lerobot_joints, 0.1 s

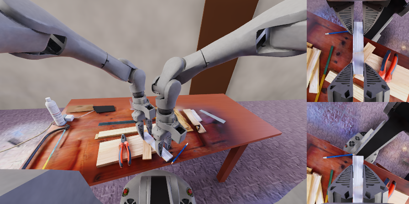R joints 29 -20 -124 -107 -18 45 47, 113 -19 76, 0 0 -100, -65 76 0, 39. L joints -31 23 139 -89 -36 -8 -56, 217 70 73, -13 -12 -98, -65 76 0, 42. Base. Camera -240 26 562, 86 1 -51, 0 -100 -1
{"right_j1.pos": 28.8, "right_j2.pos": -20.1, "right_j3.pos": -123.5, "right_j4.pos": -107.4, "right_j5.pos": -18.2, "right_j6.pos": 45.0, "right_j7.pos": 46.7, "right_grip.pos": 33, "left_j1.pos": -31.0, "left_j2.pos": 23.1, "left_j3.pos": 138.9, "left_j4.pos": -89.3, "left_j5.pos": -36.0, "left_j6.pos": -8.1, "left_j7.pos": -56.1, "left_grip.pos": 35, "forward.pos": 0.0, "left.pos": 0.0, "turn_left.pos": 0.0}

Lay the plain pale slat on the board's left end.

{"right_j1.pos": 28.8, "right_j2.pos": -20.1, "right_j3.pos": -123.5, "right_j4.pos": -107.4, "right_j5.pos": -18.2, "right_j6.pos": 45.0, "right_j7.pos": 46.7, "right_grip.pos": 24, "left_j1.pos": -30.9, "left_j2.pos": 23.1, "left_j3.pos": 138.9, "left_j4.pos": -89.1, "left_j5.pos": -35.9, "left_j6.pos": -8.2, "left_j7.pos": -56.1, "left_grip.pos": 22, "forward.pos": -0.2, "left.pos": 0.1, "turn_left.pos": 0.0}
